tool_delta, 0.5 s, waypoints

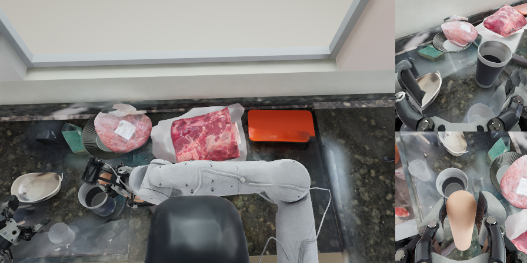R -276 961 312, -74 63 24, 27 -5 96, 42. L -501 1022 244, 50 14 86, 86 0 -50, 120. Camera 1262, 0 90 44, 100 0 0

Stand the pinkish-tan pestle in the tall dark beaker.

R573475510497540507458 L500500500502500499501
